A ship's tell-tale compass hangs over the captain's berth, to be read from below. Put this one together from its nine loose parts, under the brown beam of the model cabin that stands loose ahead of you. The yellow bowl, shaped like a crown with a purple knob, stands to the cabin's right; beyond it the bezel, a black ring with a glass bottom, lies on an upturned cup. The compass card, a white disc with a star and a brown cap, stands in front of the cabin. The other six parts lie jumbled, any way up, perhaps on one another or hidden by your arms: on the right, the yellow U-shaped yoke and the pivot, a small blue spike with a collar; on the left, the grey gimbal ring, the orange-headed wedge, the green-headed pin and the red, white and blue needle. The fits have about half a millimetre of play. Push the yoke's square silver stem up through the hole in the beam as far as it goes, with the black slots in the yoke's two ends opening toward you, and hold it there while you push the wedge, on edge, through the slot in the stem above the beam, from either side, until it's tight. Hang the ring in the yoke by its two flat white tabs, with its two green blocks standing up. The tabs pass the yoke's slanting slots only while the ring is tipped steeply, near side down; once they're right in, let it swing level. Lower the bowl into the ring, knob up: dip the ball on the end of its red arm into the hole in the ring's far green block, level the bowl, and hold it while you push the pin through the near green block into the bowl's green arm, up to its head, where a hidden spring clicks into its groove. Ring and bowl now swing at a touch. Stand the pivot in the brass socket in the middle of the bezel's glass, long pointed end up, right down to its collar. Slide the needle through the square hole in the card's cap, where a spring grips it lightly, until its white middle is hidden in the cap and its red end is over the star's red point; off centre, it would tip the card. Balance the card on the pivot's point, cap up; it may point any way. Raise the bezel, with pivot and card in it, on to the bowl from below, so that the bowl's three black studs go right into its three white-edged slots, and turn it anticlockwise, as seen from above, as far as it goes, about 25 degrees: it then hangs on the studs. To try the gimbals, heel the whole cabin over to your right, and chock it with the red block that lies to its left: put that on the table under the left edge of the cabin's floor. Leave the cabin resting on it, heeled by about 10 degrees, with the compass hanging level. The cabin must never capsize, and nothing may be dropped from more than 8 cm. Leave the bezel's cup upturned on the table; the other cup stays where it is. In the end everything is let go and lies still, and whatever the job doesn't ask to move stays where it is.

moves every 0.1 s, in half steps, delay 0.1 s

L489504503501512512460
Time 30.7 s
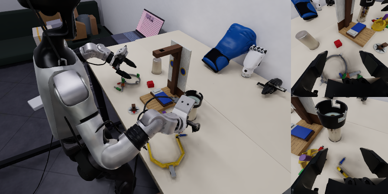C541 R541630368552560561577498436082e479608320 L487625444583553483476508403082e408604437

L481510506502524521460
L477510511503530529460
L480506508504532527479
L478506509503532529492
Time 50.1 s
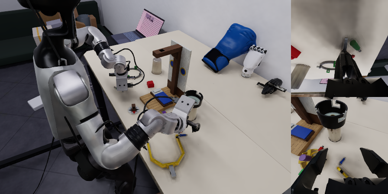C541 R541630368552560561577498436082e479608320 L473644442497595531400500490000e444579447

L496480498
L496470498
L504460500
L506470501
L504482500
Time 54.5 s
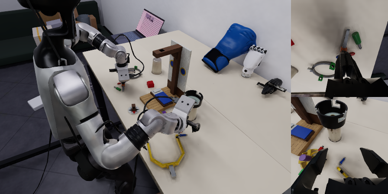C541 R541630368552560561577498436082e479608320 L473644446497600504402498478000e434576451

L498504499
L496486498
L496466498
L499468497
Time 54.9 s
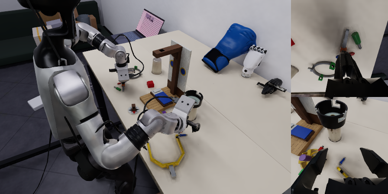C541 R541630368552560561577498436082e479608320 L472643445497600504402498479000e434576451

L509476500
L510488498
L511490501
L511490501
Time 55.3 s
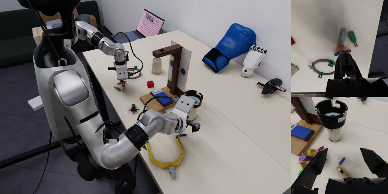C541 R541630368552560561577498436082e479608320 L471641445496600504402497479000e433574451

L511490501
L506492501
L504496500
hold
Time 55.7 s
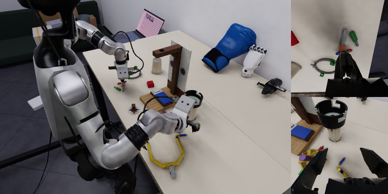C541 R541630368552560561577498436082e479608320 L472640445497600505402498480000e433574451

hold
hold
L499488502496514495527
L496476503494530490527
L495470502491540487518
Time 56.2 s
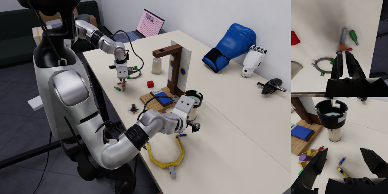C541 R541630368552560561577498436082e479608320 L472638446498600504401499483016e432573451

L496472495492546485500
L498476495490546484500
L496478494490548484500
L496482495490546484500
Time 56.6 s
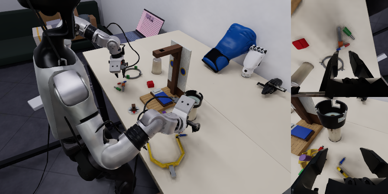C541 R541630368552560561577498436082e479608320 L471633446509600497401509511026e423568452

L494484499491544487500
L492488498491544487500
L489492499490544488500
L487496503490544488500
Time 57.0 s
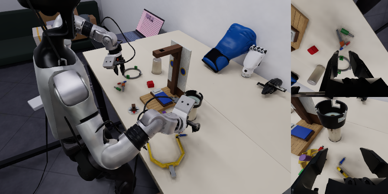C541 R541630368552560561577498436082e479608320 L471629446517598489408520535026e420566451

L484500501490542488500
L481504502490542488500
L479508501489540490500
L479512502488542492500
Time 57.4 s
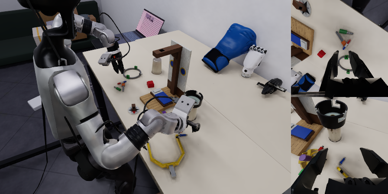C541 R541630368552560561577498436082e479608320 L470628446522596481421529554026e419566451

L478516500488542492500
L475518501490540493500
L475520501490540493500
L477522502492536494500
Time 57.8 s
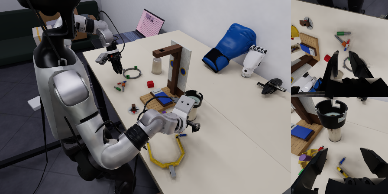C541 R541630368552560561577498436082e479608320 L469629446524592468443540572026e422568451

L478526504492534494500
L479522505495526497500
L481518506497514501500
L482512504498504504500
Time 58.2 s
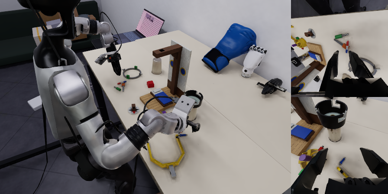C541 R541630368552560561577498436082e479608320 L468631446522590462458544579026e424570452

L487512500
L487512500497498505500
L487512500497498505500
L487512498497498505500
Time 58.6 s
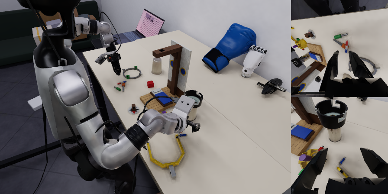C541 R541630368552560561577498436082e479608320 L468631447522589461459545580026e424570452

L490508497
L494504499
L496502498
L496502498
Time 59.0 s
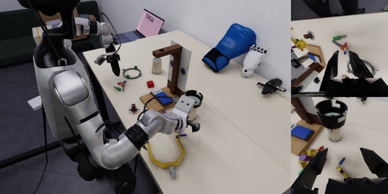C541 R541630368552560561577498436082e479608320 L466632447521590461458545579026e424571452

hold
hold
hold
hold
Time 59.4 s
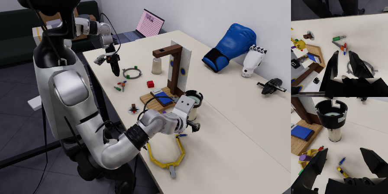C541 R541630368552560561577498436082e479608320 L466632447520590461458544579026e424572452

L502518496492502494500
L505538491482504486500
L503548495489504490500
L504546500498502495500
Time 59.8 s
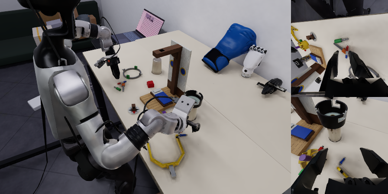C541 R541630368552560561577498436082e479608320 L466636444524585453461552576026e424574452

L504526500
L502518501
L499514502
L499514502
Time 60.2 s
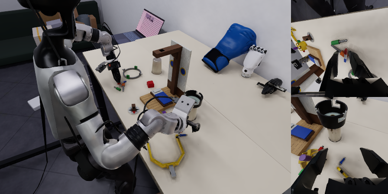C541 R541630368552560561577498436082e479608320 L467641444525584453462554575026e425576452

L499508502
L498504504502500501474
L498504504502500501474
L498502504502500501487
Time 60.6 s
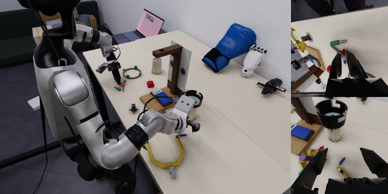C541 R541630368552560561577498436082e479608320 L467642444525584453462554575006e426577452

L496502503
L496502503
hold
L499488502
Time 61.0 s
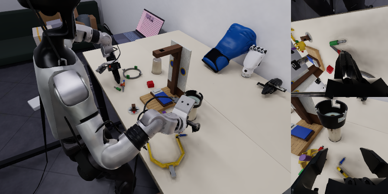C541 R541630368552560561577498436082e479608320 L467642444525585453462553576000e425577452

L500474500
L502464501
L511454497
L513466497
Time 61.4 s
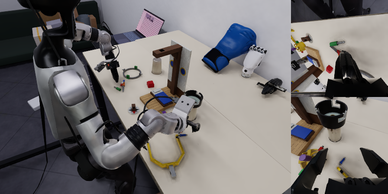C541 R541630368552560561577498436082e479608320 L465639445523586454460552576000e424575452

L513478497
L514486498
L516486499
L516486499
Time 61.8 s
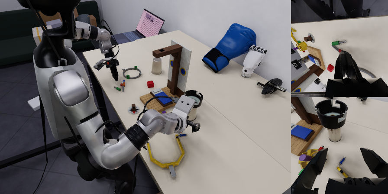C541 R541630368552560561577498436082e479608320 L465638444523586454460552576000e424574452

L516486499
L512490499
L507494499
L503496499
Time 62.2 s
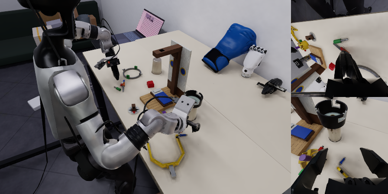C541 R541630368552560561577498436082e479608320 L467636444525585453461553576000e424574452

hold
hold
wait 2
L504498505507488508527
L507496508512476515527
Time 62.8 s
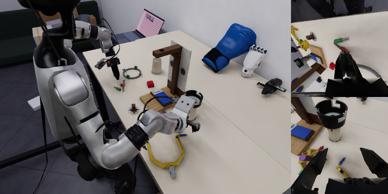C541 R541630368552560561577498436082e479608320 L467636445525586455460552576004e424573452

L513492505513468518518
L512492504515466519500
L512494504514464521500
L510494503513464522500
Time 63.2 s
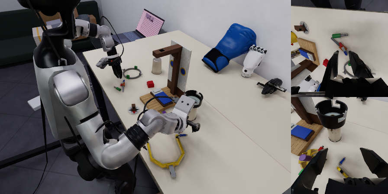C541 R541630368552560561577498436082e479608320 L469635447522592469442538572026e423572452

L510496503513464522500
L507498504516464522500
L506498505516462522500
L505498507516462522500
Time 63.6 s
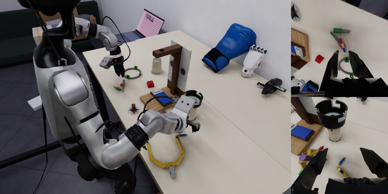C541 R541630368552560561577498436082e479608320 L471634448515597483424523561026e424570452

L507498508515462523500
L508498506515464523500
L508498506518464523500
L505496507518464523500
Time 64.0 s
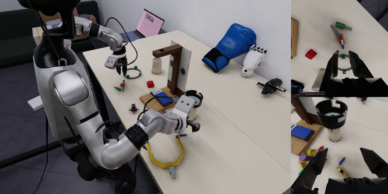C541 R541630368552560561577498436082e479608320 L473633450504600497410504542026e427570452

L503498504512476515500
L501502503505488507500
L500504500
L502502496
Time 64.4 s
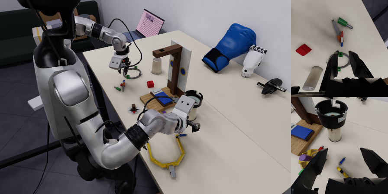C541 R541630368552560561577498436082e479608320 L473632451498600502406497533026e429570451

hold
hold
hold
hold
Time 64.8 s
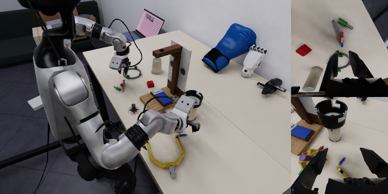C541 R541630368552560561577498436082e479608320 L473632451498600502406497533026e430570451

hold
L502518501506502505500
L501536503512502508500
L499546506512502506500
L494546512509498505500
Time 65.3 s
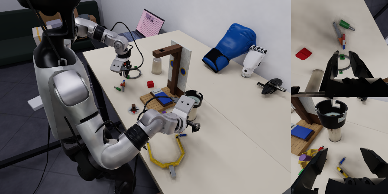C541 R541630368552560561577498436082e479608320 L475635449496600505406494535026e432571451

L489540508
L489530508
L489520508
L488514505
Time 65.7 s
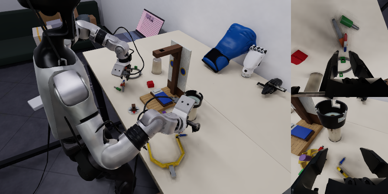C541 R541630368552560561577498436082e479608320 L475640450495600507406493534026e434574451

L489512503501500503474
L488512501499500502474
L488510501499498502487
L487510503
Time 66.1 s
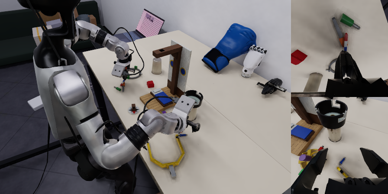C541 R541630368552560561577498436082e479608320 L475641450495600507406493534000e434574451

L492506503
L496504503
L496488503
L499476502
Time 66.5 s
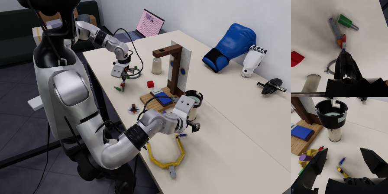C541 R541630368552560561577498436082e479608320 L473642451494600507406492533000e433574451

L501466498
L510458494
L512466495
L512480495
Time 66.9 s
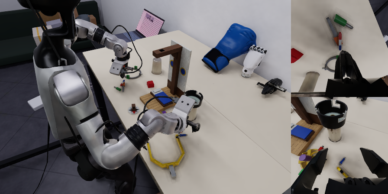C541 R541630368552560561577498436082e479608320 L472637452493599508406490532000e432572451

L513488496
L513488496
L513488497
L513488496
L510492498
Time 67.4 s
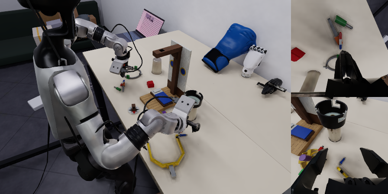C541 R541630368552560561577498436082e479608320 L473636451494600508406492533000e432572451

L505494498
L503496499
hold
hold
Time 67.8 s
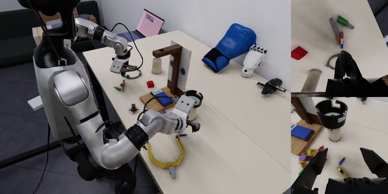C541 R541630368552560561577498436082e479608320 L473636451494600507406492533000e432571451

hold
L501496498514502498527
L500490496527502496527
L499488497537504494518
L496488498538502492500
L498488499539502490500
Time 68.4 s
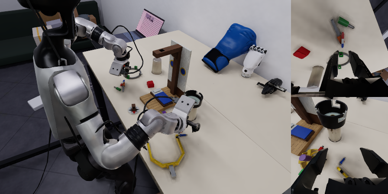C541 R541630368552560561577498436082e479608320 L473633449498597523406490533025e432571451

L500488496539504490500
L501492498528504494500
L501496503513502497500
L500500504
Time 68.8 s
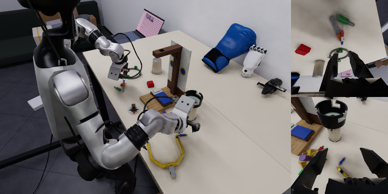C541 R541630368552560561577498436082e479608320 L473632449502593538406488533025e434572451

hold
hold
L500522509507502499500
L500542518512502499500
L499552520509502500500
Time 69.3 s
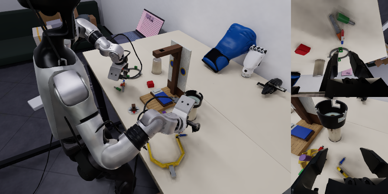C541 R541630368552560561577498436082e479608320 L474633449503592540406488533025e435572451

L492554516
L491538509
L491530504
L490526502
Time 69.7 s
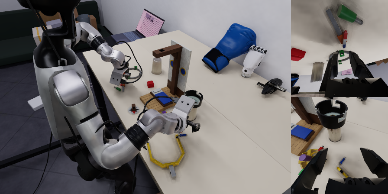C541 R541630368552560561577498436082e479608320 L475639452504590543406488533025e436576450

L490522502
L489516499
L489512499501500503474
L490512497500500504474
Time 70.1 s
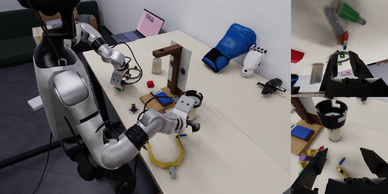C541 R541630368552560561577498436082e479608320 L475641452504590543406488533019e436577450

L490512497498500504488
L488512496
L490508497
L494504499
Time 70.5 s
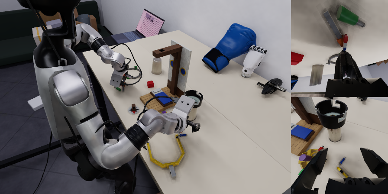C541 R541630368552560561577498436082e479608320 L474642452503590543407487533000e436577450

L496490500
L497476501
L500466500
L510458498
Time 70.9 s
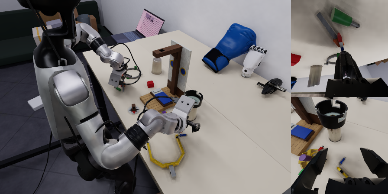C541 R541630368552560561577498436082e479608320 L472641452501590543407486533000e435576450

L513468497
L511480497
L510488498
L512488499
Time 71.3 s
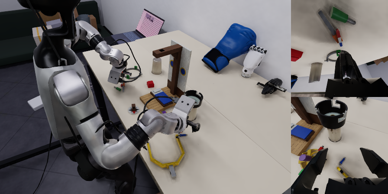C541 R541630368552560561577498436082e479608320 L472638452501590543407485533000e435574451

L511488501
L512488499
L509492500
L506496501
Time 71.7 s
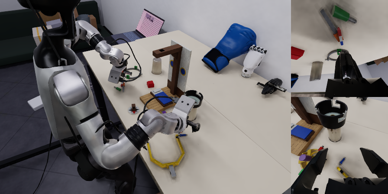C541 R541630368552560561577498436082e479608320 L473637452502590543407486533000e435574451

L504498500
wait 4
L497494496493492496527
L495490493483486494527
L494486490478480491518
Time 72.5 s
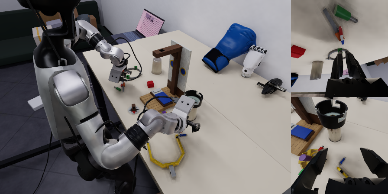C541 R541630368552560561577498436082e479608320 L473636452502591541406488531016e434573451

L493486487476480490500
L494488486475480492500
L491488487475480492500
L492496489482488495500
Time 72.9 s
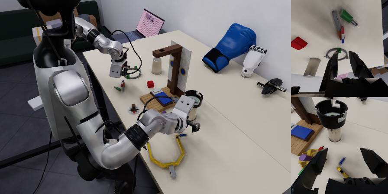C541 R541630368552560561577498436082e479608320 L473632451504596529402498520026e430571451

L492502494491494500500
L492508494
L490508497
L492508498
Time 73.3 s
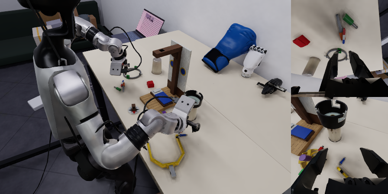C541 R541630368552560561577498436082e479608320 L473631450505597524401501517026e429570452

L492508498
L492508498
L495504497
L496502498
hold
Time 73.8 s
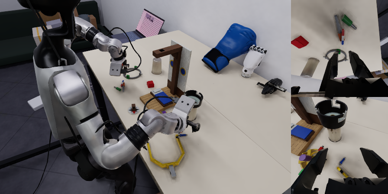C541 R541630368552560561577498436082e479608320 L472632450504597524401501516026e429570452

hold
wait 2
L502520501500500504500
L501538503499500511500
L501546507502498510500
